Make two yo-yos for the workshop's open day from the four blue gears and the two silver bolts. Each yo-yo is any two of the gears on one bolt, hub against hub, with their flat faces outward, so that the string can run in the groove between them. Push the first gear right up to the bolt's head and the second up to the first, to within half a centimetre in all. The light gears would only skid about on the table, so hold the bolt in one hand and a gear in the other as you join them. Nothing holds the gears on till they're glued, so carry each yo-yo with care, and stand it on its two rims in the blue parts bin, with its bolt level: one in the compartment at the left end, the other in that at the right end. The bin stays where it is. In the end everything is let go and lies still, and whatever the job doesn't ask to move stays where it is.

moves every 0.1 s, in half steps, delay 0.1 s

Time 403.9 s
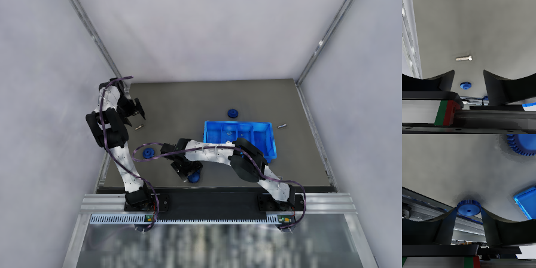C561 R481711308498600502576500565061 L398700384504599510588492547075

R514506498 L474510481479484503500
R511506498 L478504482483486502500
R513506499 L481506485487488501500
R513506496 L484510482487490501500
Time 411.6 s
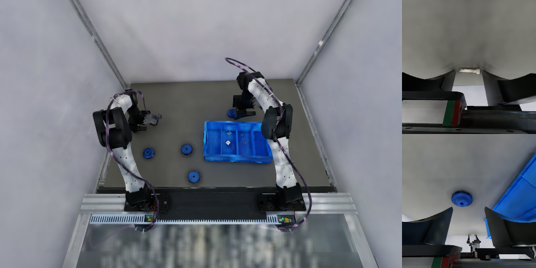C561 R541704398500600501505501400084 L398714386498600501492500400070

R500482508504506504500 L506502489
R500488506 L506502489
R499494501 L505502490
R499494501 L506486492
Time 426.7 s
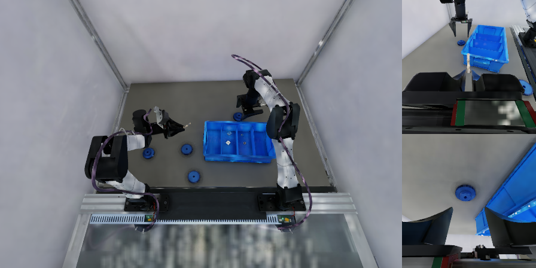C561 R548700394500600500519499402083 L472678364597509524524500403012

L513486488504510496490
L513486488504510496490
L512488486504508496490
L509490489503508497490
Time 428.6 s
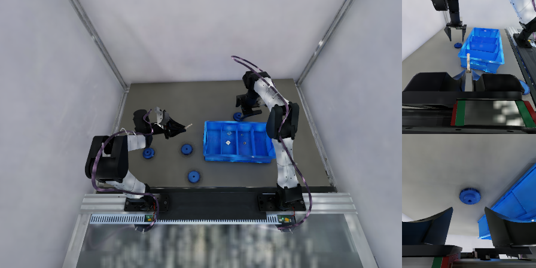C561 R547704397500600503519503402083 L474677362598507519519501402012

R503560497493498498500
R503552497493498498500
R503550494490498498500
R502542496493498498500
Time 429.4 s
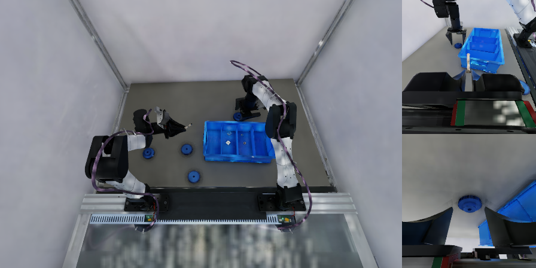C561 R547711397500600501519501402083 L474677362598507519519501402012

R500502500500500500460
R500490506503500500460
R500490506503500500460
R500490506503500500460
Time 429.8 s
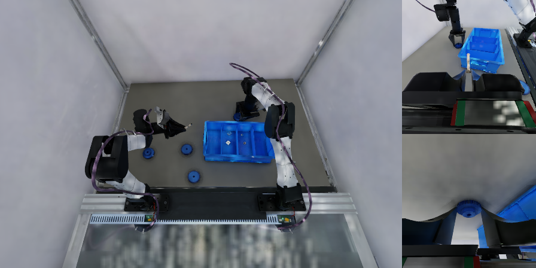C561 R548713396501600498520498402061 L474677362598507519519501402012

R500490506503500500460
R500476503
R501462499
R496432490503496503490
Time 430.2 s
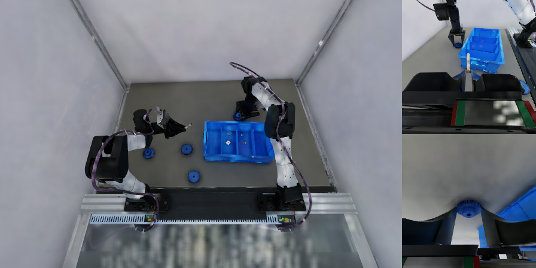C561 R548712397501600500520500402061 L474677362598507519519501402012

R492406480503492506490
R478388471507480510490
R463368466513470518490
R446358463519460526490
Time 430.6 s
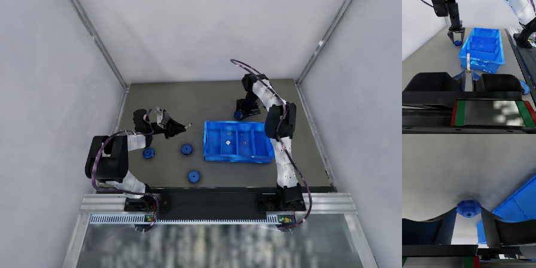C561 R548707396500600500523500403061 L474677362598507519519501402012

R438360459520454530490
R430376451519450532490
R423394443516446532490
R419402439514444530490
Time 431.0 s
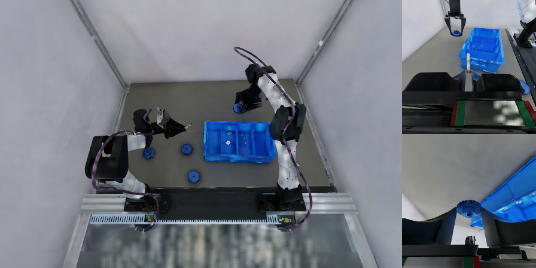C561 R543689394489599510539514409061 L474677362598507519519501402012

R419400445517444533490
R420402446520444533490
R421406447520446533490
R423412446521446535490
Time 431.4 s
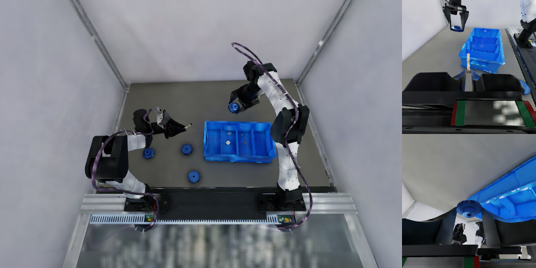C561 R535680389476596512557524422061 L474677362598507519519501402012

R420420446521444535490
R420426446523444536490
R418426450524444538490
R418426450525444539490
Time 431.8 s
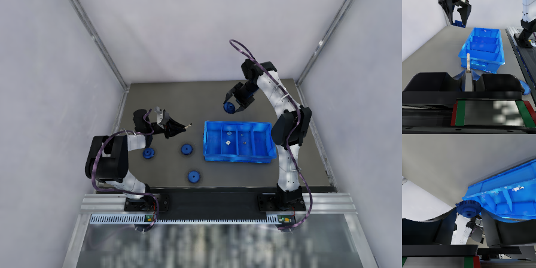C561 R527673383462592511570536438061 L474677362598507519519501402012

R420422452527444541490
R421426450527444541490
R421430447527442541490
R421442447527442541490
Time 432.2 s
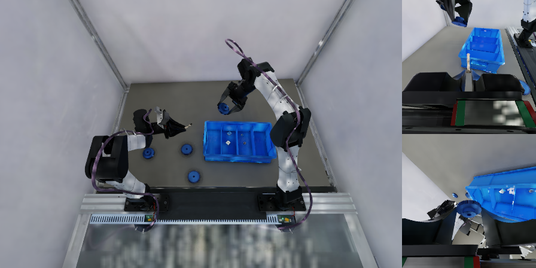C561 R518668379449586508576549458061 L474677362598507519519501402012

R420450446527442541490
R421458445527442541490
R423460446527444543490
R424460448528444545490
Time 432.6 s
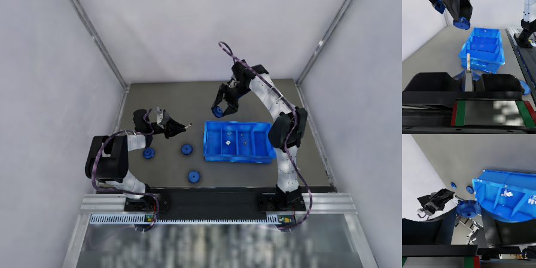C561 R510668374438579501577561480061 L474677362598507519519501402012

R424460448528444545490
R423460449527446543490
R423466452524448541490
R437472458517460533490
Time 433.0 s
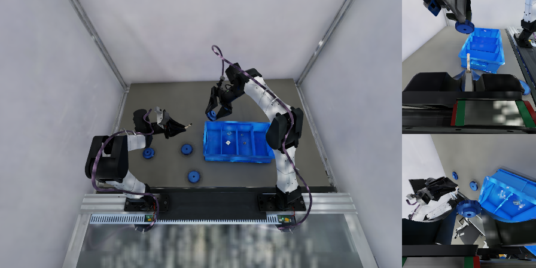C561 R502667369429570494570571503061 L474677362598507519519501402012

R443484468512470527490
R449494477508480523490
R450502481503484521490
R453506478501486518490
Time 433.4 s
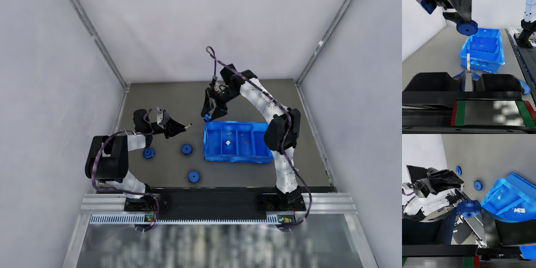C561 R497666366425566491564575516061 L474677362598507519519501402012

R454504477499486517490
R461502479498488515490
R461504479497488514490
R463506477494490514490
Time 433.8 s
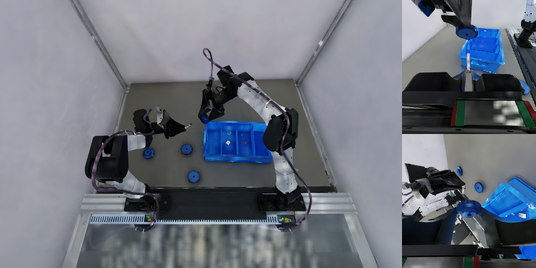C561 R494667365424565491562576519061 L474677362598507519519501402012

R460508477492490512490
R464506476492490512490
R468504478492492512490
R472498479492492512490
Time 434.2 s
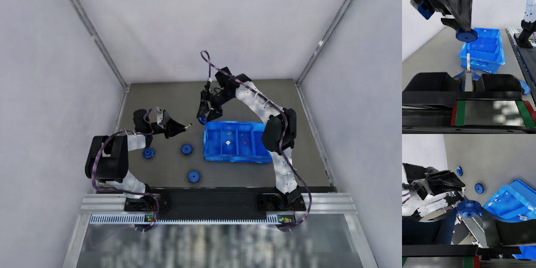C561 R492668365424564490562576520061 L474677362598507519519501402012

R475496479492492512490
R475492479492492512490
R477492481492492512490
R480494481494492511490
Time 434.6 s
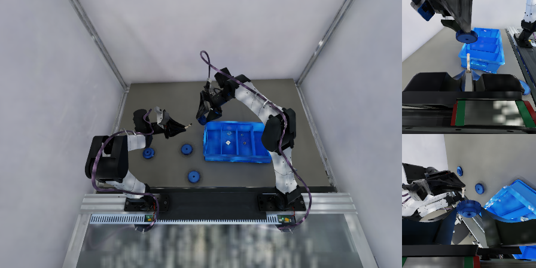C561 R491669365424564490561577520061 L474677362598507519519501402012

R484498485494494508490
R492500491496496504490
hold
hold
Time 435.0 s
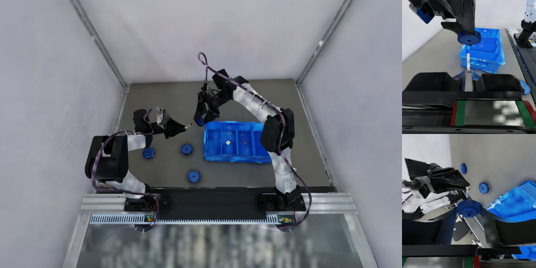C561 R488668362421560485557580520061 L474677362598507519519501402012

R501498501
R504496502
R504496502
R504496502
R504496502
R503496500
R501496501
R501496501
R501496501
R501496501
R501496501
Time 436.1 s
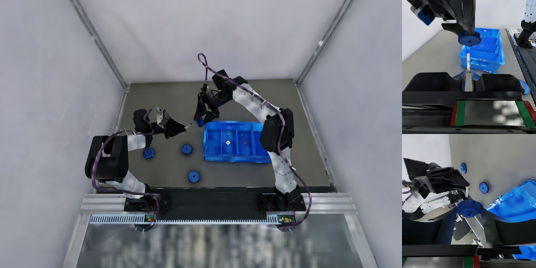C561 R488669362421560485557580519061 L474677362598507519519501402012

R503498503
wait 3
R493502501
R483504502
R474508502
R469512502
R466520499
R470524500
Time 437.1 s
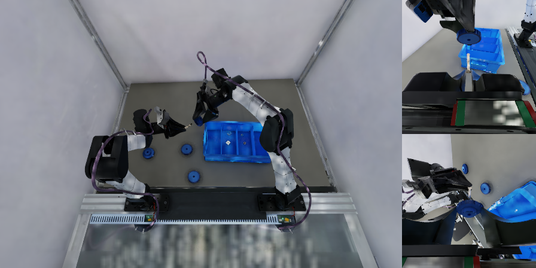C561 R487667362421559485556580520061 L474677362598507519519501402012

R474526502
R476524503
R477520505
R474524502
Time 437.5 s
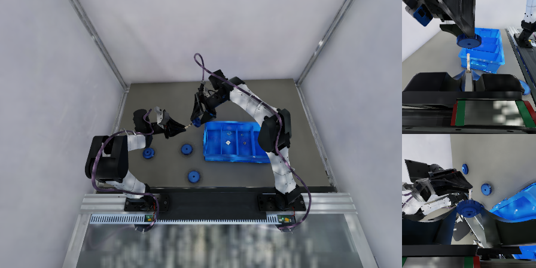C561 R484668362421560485557580520061 L474677362598507519519501402012

R476526500
R479526501
R483524502
R486522502
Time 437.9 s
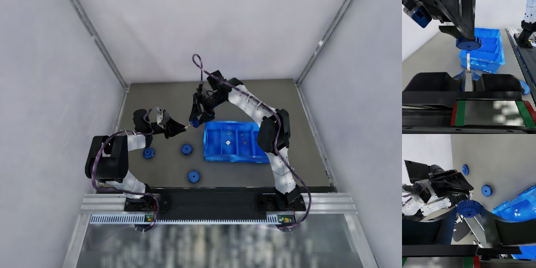C561 R483669362421559485556580520061 L474677362598507519519501402012

R489524502
R489524502
R489522502
R490522501
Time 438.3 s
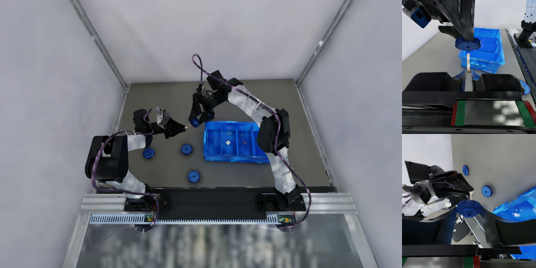C561 R482669362421559486556580520061 L474677362598507519519501402012

R493516498
R497506497
hold
R503502497
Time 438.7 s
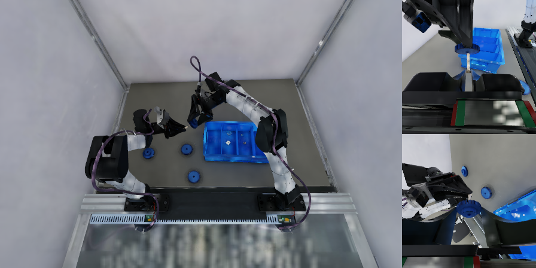C561 R481672362421560485557580520061 L474677362598507519519501402012

hold
hold
R501496499
R501496499
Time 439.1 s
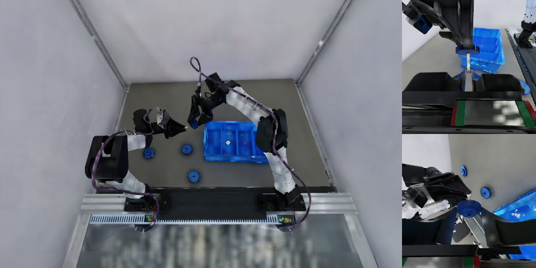C561 R481672362422560485558579519061 L474677362598507519519501402012

R501494499
R503494500
R500494500
R500494500
R501494501
R501494501
R500494500
R500494500
R500494500
R500494500
R499496499
R496498498
R494498497
R490500495
R490500495
R492500497
R493500498
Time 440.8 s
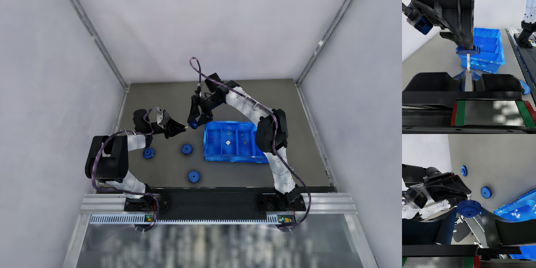C561 R481672362422560485558580519061 L474677362598507519519501402012

R494500500
R494500500
R494500500
R496500498
hold
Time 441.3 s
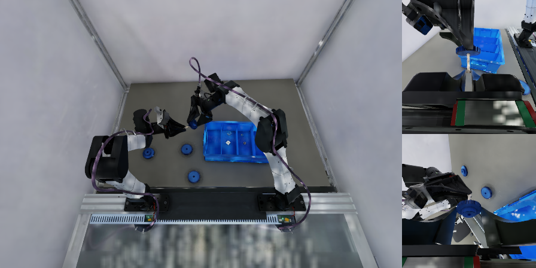C561 R480672361422560485558580519061 L474677362598507519519501402012

hold
hold
hold
hold
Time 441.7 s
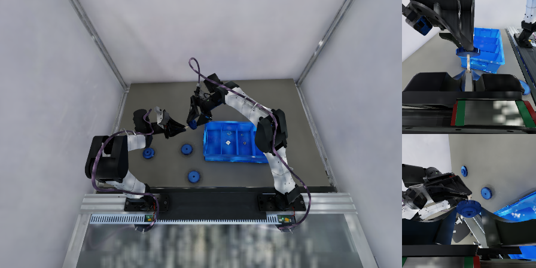C561 R480673361422560485557580520061 L474677362598507519519501402012

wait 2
R500496500
R494500500
R489504497
R479512495
R472520496
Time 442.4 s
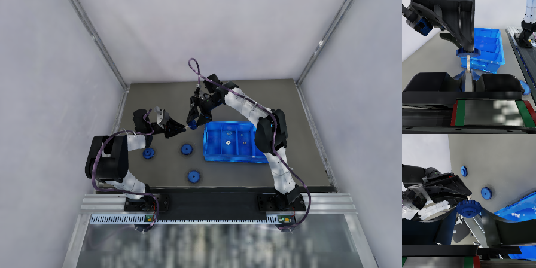C561 R479673361422560485558579519061 L474677362598507519519501402012

R476518498
R476520498
R473522498
R472524496
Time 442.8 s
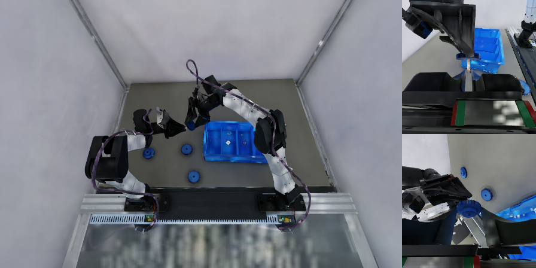C561 R477674361422561487559579520061 L474676362598507519519501402012

R469524496
R468526495
R465528494
R465530494497496506490
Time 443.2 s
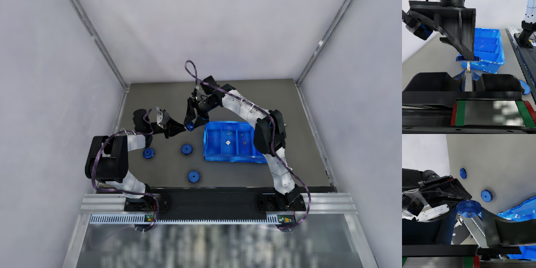C561 R476675361423562488560578520061 L474676362598507519519502402012

R468528495497496506490
R470526495495496507490
R473524495495496507490 L500504497
R476522495494496505490 L500504497
